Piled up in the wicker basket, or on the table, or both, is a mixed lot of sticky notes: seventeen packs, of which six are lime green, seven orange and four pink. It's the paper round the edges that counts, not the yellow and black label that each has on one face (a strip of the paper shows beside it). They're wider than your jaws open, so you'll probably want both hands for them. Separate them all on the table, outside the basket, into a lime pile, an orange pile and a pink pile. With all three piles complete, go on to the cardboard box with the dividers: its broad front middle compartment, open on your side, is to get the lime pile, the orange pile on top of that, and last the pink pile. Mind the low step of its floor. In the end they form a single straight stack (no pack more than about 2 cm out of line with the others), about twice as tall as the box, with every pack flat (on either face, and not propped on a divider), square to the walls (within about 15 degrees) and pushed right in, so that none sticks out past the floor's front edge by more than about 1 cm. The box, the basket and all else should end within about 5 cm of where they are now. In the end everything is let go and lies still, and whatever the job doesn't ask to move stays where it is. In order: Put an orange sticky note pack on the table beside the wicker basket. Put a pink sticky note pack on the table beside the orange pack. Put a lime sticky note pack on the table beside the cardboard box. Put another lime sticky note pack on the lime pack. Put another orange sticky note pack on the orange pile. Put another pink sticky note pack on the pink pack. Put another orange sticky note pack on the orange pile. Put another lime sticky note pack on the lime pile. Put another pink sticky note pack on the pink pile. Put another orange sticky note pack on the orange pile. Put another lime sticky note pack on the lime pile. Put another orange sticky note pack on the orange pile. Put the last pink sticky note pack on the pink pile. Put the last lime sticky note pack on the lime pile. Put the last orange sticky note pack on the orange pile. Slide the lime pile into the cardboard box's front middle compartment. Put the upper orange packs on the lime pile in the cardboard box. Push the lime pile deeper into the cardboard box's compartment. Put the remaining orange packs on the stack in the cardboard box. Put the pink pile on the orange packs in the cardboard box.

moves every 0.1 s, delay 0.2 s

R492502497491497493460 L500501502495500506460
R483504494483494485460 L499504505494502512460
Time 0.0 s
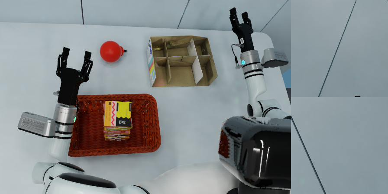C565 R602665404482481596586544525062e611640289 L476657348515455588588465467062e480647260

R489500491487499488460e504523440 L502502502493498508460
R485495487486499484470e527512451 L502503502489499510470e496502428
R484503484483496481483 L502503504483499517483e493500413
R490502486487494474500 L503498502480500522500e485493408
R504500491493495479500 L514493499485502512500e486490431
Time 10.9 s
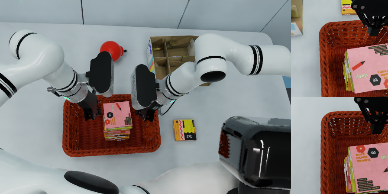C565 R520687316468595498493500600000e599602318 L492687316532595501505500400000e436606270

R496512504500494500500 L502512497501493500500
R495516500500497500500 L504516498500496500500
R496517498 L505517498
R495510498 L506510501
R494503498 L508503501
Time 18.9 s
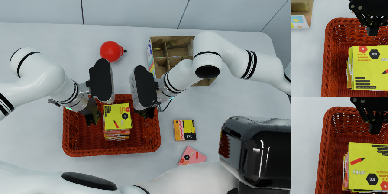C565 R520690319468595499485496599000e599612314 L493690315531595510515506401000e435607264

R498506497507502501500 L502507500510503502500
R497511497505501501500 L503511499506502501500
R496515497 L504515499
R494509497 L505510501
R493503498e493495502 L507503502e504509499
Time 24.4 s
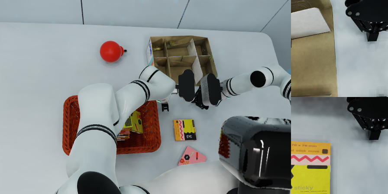C565 R579732348468594512494485599000e632625300 L554732346530593521506520402000e495630293

R503495500 L500478500502509500506
R507491501 L498464502502514500500
R510488501 L496455501502519500500
R512487502 L489450501504524499506
R513486503 L482451499506528499506
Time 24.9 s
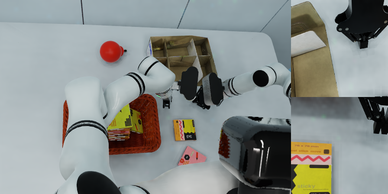C565 R580729347467594512494485599000e634624300 L555721345534592518488523403004e488627295

R513488502 L466463496508531498509
R513489502 L456474492509535496506
R511492501 L446489488508531496509
R510494502 L447495487508529495506
R509495501 L446503485509528494508
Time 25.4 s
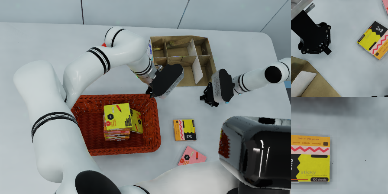C565 R585723348467594512494485599000e640620299 L541701342546588506436538433013e470619296

R509495501 L448504486510527492506
R508495501 L459518484508523493507
R507496501 L472528484507518494500
R504497501 L492527486503510496500
R502499501 L503522492
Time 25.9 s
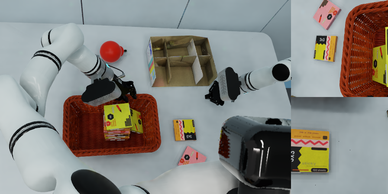C565 R589721348468594512494485599000e643618298 L516706335556583496418555484024e459620290

L507510498
L504502500
L502499501
L502499501
L502499501
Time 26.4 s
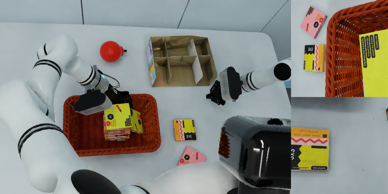C565 R590721348468594512494485599000e643618298 L515713331558581494418557488025e463623290

L502499501
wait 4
L503504499
L506509498
L507511498
L507511498
L506508499
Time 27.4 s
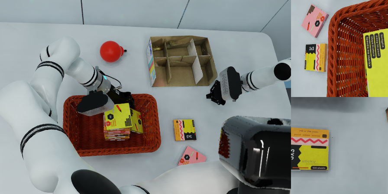C565 R590721348468594512494485599000e643618298 L517715331558581494419557488025e465624290

L505507499
L502505499
L501502499
L500501499501501500475
L500501500501501500475
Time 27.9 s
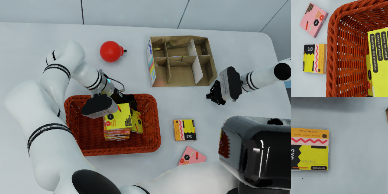C565 R590721348468594512494485599000e643618298 L520718331558581494419557488025e468625291

L499501499500500500487
L499501499500500500492
L499500499500500500492
L499500499500500500492
L501497501
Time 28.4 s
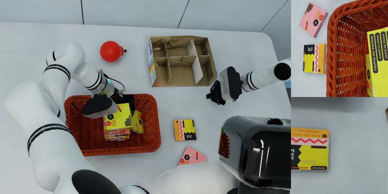C565 R590721348468594512494485599000e643618298 L520718331558581494419557489009e468626290

L503494501
L505488501
L505483501
L504480502
L503480502
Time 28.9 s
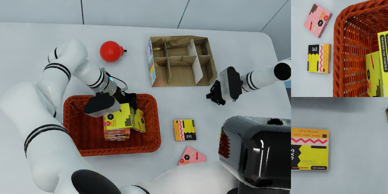C565 R590721348468594512494485599000e643618298 L522715332558581494419558489009e466625290

L501488501
L499497499
hold
hold
hold
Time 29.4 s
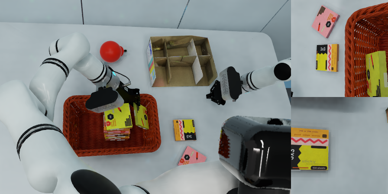C565 R590721348468594512494485599000e643618298 L523709332558581494419557489009e462623289

hold
L501489500
L502478501
L503465502499498500492
L504455502498496500492
L511459504491484500492
L518466505483470500492
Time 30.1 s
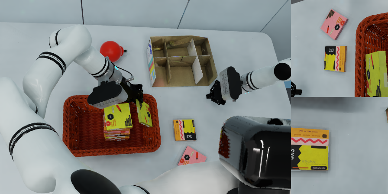C565 R590721348468594512494485599000e643618298 L525698332558581494419557485009e458620289

L523483505480466499492
L522498505479464498492
L523505502477464498492e507515495
L525505501477464496492e509516495
L526505501476464495492
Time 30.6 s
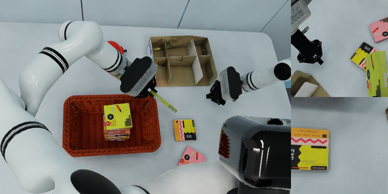C565 R590721348468594512494485599000e643618298 L534687334561580501448540424009e456617288

L525505501476465495492
L525504502476465495492
L525504502476466494492
L525504502476466493492
L526504501475466492492e518520493
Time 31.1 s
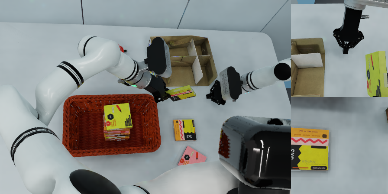C565 R590721348468594512494485599000e643618298 L547690335564576507516496401009e460624286

L526504501474467492492e521521492
L527505500474467491492
L527515501473467491492
L527523502473467491492
L526538502476472493492
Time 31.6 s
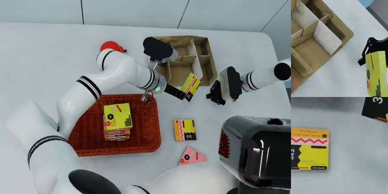C565 R590721348468594512494485599000e643618298 L559693336567573514566449445009e469632283

L525549502479478494492
L518546500485485495492
L516536499492492496492
L510525500496496498492e515498507
L507515500e509496508
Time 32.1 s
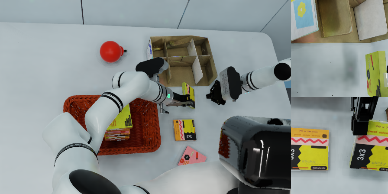C565 R590721348468594512494485599000e643618298 L568715338568572516573431498009e484639281

L503506502
L502501501
L502499501500500500540
L501499501500500500540
L501500500500500500540
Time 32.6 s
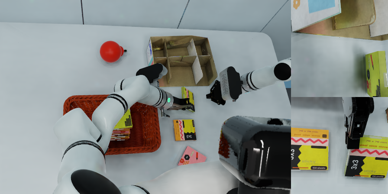C565 R590721348468594512494485599000e643618298 L570721338568571515572431501013e488638283

L501500500500500500525
L500500500500500500512
hold
hold
hold
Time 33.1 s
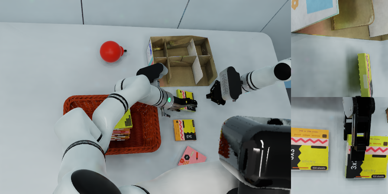C565 R590721348468594512494485599000e643618298 L570721338568571515572431501061e488638283

hold
L496503500
L492505500
L489504499
L487502499
L488496500
L491490501e481496502
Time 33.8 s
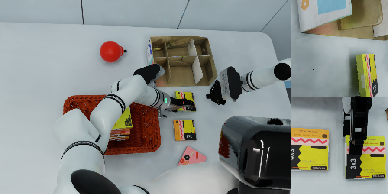C565 R590721348468594512494485599000e643618298 L567722338568571515572431501061e487638282

L496481500e477492505
L498472502
L502469503
L502472501
L502484501
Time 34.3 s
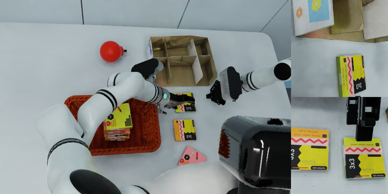C565 R590721348468594512494485599000e643618298 L566713338569571515571430503061e479636283

L499496501
L498501499
hold
hold
hold
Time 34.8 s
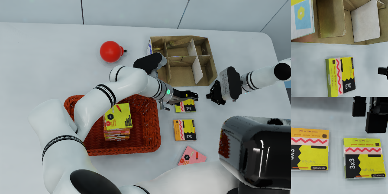C565 R590721348468594512494485599000e644617298 L566707338569571516572430502061e475634285

R498488498 L497489499501501501500
R495476497 L495477498502502501500
R482465494501498500500 L480470496508508505493
R471460490501497500500 L465470491512513509493
R458465484501495500500 L451478489516517513486
R453473482501496499500 L444487487518520515489
R446480479501495500500 L440494486517522516484
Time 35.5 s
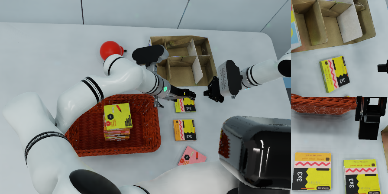C565 R581706344467594512494486599000e645611301 L558694334565575515576438481054e464628285

R443484477501494501500e470508516 L439497485516523516488e467482483
R442488475501494500500 L439500483515525515483e470483479
R440490475501495500500 L440503482514525515488
R440490474501495501500 L439503482512525515483
R441490473500495501500 L440503481511526515488
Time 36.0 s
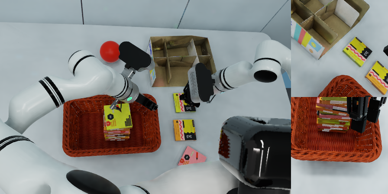C565 R555697334467594511490485598000e632611309 L528691326550586515567473431029e447617278

R442491473500495500500 L441502482509526514487
R443492474500495500500 L443502482508526513492e483482476
R454493478500495501500 L454502486506520510489e488489479
R465495483500497501500 L466502487503514507493
R483498492 L483500494501507504500
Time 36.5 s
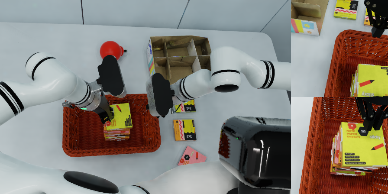C565 R527693323466594509484485598000e609613315 L499692317534593512527502404004e436605268

R493499496 L495499499
hold
hold
hold
R499501499 L501501501503500500500
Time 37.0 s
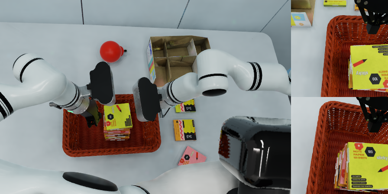C565 R520692320466594509483485597000e602613314 L493692315530595510518505402000e434603265

R499502499 L501502501506500500500
R498503499 L500504499508500501500
R498505499 L500505499509500502500
R498507499 L501506499509500502500
R498508499 L502508500510500502500
R497512498 L504512500506500501500
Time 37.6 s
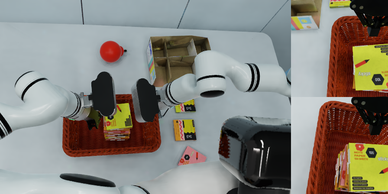C565 R520693320466594509483484597000e601614314 L493694315528593523517518403000e433605259

R496516498 L505516499
R495510497 L506509501
R494503497 L507503501e504511498
R492499498 L508499501e504509499
R492498498e492492503 L509498501
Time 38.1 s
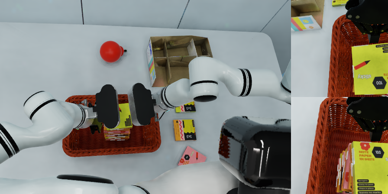C565 R518699319466594509483485597000e599616313 L495699315527592529517525405000e434611254

R492495498e495491504 L508496501501501498500
R491491498500499503500 L509492502502501497500
R491484498500499504500 L510484501501500496500
R491478497499499504500 L511478501501501496500
R491483497499499503500 L511484501501502497500
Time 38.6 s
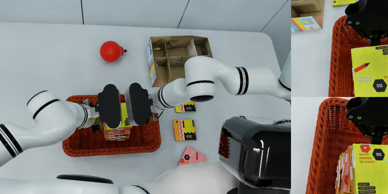C565 R517697319467594509483484597000e597614313 L495697316526592529517526405000e435613254

R491491497500499503500 L510493501
R490495496500499503500 L510496501
R490496496499499503500 L510496501
R491496496499499503500 L510496501
R490495496500499503500 L510496501
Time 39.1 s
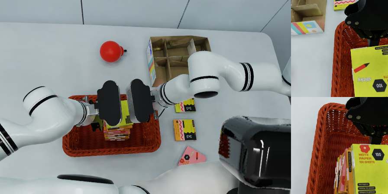C565 R517694320467594509483484597000e598612314 L495693316527592529517526405000e434610255

R490495496500499503500 L510496501
R490495496499498503500 L510496501
R490496495499498503500 L510496501
R500494500499500503500 L520494506
R510492504500500504500 L529492511501501497500
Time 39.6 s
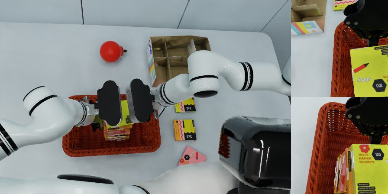C565 R517694320467594509482484597000e599612315 L495693316527592529517525405000e434610256

R525497512500501503500 L545496518502504497500
R535502517499502503500 L555502522501505497500
R540506520499503503500 L561505524501505497500
R542508520499503503500 L562506524502504497500e543531537
R542509520499503503500 L562507524501505497500e546528532
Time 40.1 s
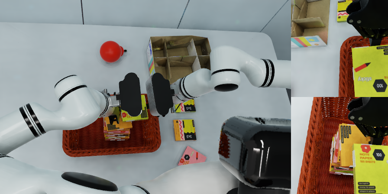C565 R532694326467594510484484597000e612612315 L509695323527592528515525404000e442618269

R542510520499504503500 L563508523500504496500
R541512520500504503500 L562509522501504496500
R541514520499504502500 L562511521501505497500
R538517518499503502500 L559514520501505497500
R535520518500503503500 L556516518501504496500e545508514
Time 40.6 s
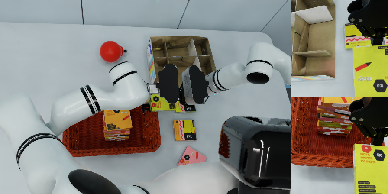C565 R556701336467594511488484598000e632612309 L534702335528592527511525404000e464628285

R528522514499504503500 L549518514501503496500e540506509
R524523512499504502500 L544519511501503496500
R516525509500502502500 L537522509501503497500
R511528506499502503500 L532524506500502498500
R506529503499502503500 L527525503500502498500
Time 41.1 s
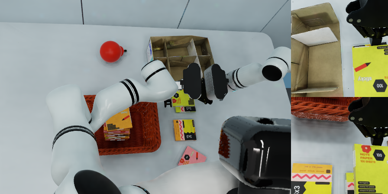C565 R575713345467594512491484598000e640614303 L553714344530591527508526404000e484631291

R502529502499503502500 L523526502500502497500
R496525500 L518522500500501497500e520497502
R493521499 L514517499e516496503
R500511500500501502500 L503508500500501499500
R507505499500501500500 L494502499500500500500
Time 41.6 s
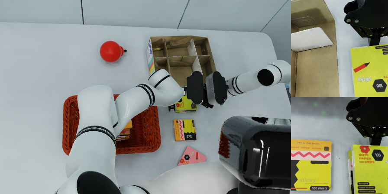C565 R581728347468594512493484599000e637621300 L559729346530592526506526404000e495631292

R507501500 L495499500
R504500500 L496501500
hold
hold
hold
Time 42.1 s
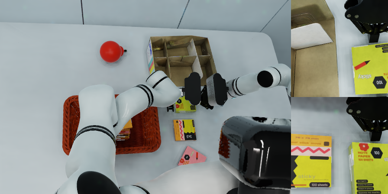C565 R583730347467594513494484599000e636622300 L558730346530591527506526404000e495631292

hold
R500489500 L499489499
R499477500 L498477499
R496461499 L491462499
R493451498 L485453498499499501500
R484448495501497499500 L476452495
R478450493501497499500 L469453491499498501500
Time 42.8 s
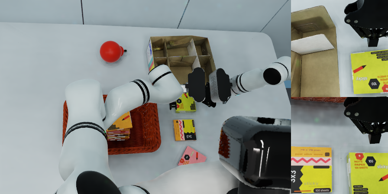C565 R581718346467594512495486599000e641617301 L558718344531592526506525403000e487628294

R467458488502496500500 L458462485498497501500
R461466485502496500500 L452469484497497500500
R454475480501495500500 L447480480496497501500
R450481479501495500500 L445485479497497501500
R447488477500494500500e463510515 L444492476497497500500
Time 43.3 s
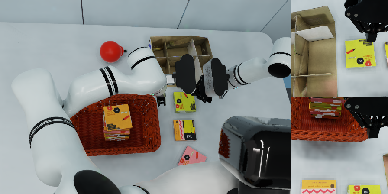C565 R566698339467594512493485599000e639607307 L541697337531592523509521403000e467621293

R446493476500494500500e458512513 L443496476496496500500
R445496474500496501500 L443498475496496500500e463495459
R446497474500495500500 L444498476496496500500e467494455
R447499475500495500500 L446502473495495500500
R448500476500496500500 L448502475496496500500
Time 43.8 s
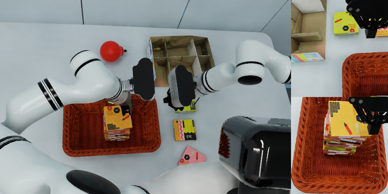C565 R540693329467594510488485598000e621610314 L513692325530593519512516402000e446617277

R460504479500496500500 L459505481497497500500
R471507484500497500500 L470508486498497500500
R486506492 L485505493
R494502496 L494502498e501504495
Le502504499
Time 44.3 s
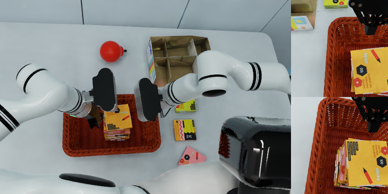C565 R521694320466594509483485597000e602612315 L493695315530594515516511402000e436612260

hold
hold
hold
R498506500500498500500 L502507500500498500500
R496513500501497500500 L504514500500497500500
R495516499 L505516499
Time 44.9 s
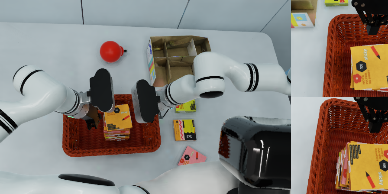C565 R520695320466594508482485597000e601613314 L493695315530594516518511402000e436613259

R495516498 L505515500
R494509498 L506509501
R494502497 L507502502
R492498497 L507498502
R492498498 L507498501
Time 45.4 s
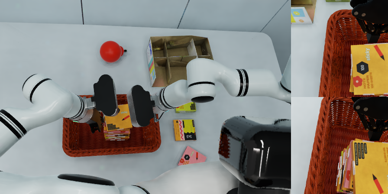C565 R518701320466594509480484597000e599615313 L495701315529594516520510403000e438617258

R493496498499499502500 L508495501
R492492497499499503500e501492504 L510492502501501498500
R492484497499500503500e501488507 L510485503501501497500
R489476497499499504500 L510478502501501496500
R490482497499499504500 L510484502501501497500
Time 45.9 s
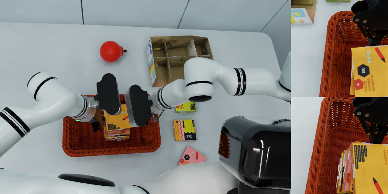C565 R517700319467594508480485597000e597614313 L496700315528595516521510403000e438617260

R491491497500499503500 L510492502
R491494496500499503500 L510495501
R490495496499499503500 L510496501501501497500e502505499
R491495495499499503500 L510496501501501497500e502505499
R491495496499499503500 L510496501
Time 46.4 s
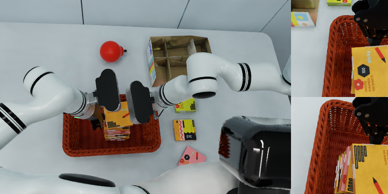C565 R517696320467594508480484597000e598611315 L495696315529594516521510403000e437615260

R490495496499499503500 L510496501
R490495496499499503500 L510496502
R490495496500499503500 L510496502
R501493496500500503500 L520494502
R512491496499500503500 L531492503501502498500
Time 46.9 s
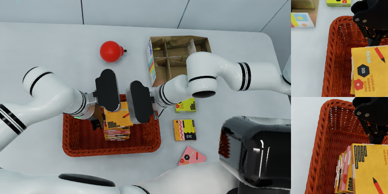C565 R517696320467594508480485597000e599611315 L496696315529594516521510403000e438616261

R530496498499501503500 L549496505502505497500
R542502499499503503500 L561501506502506497500
R548506499499504503500 L567504505501506497500
R548507501499504503500 L568505506502506497500
R548510500499504503500 L567507506502506497500e546527524
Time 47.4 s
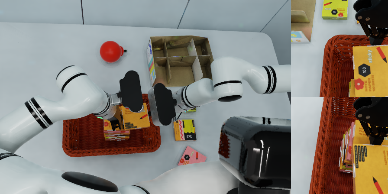C565 R534697319467594509483484597000e614612314 L512698316529595514518509402000e446622270

R547511500500504503500 L567508505501506496500e549526520
R546515499500503503500 L567513503500505496500
R545518500499503503500 L565516503501504497500
R538522500499504503500 L558519502501504496500
R531524500499504503500 L551520502501504496500
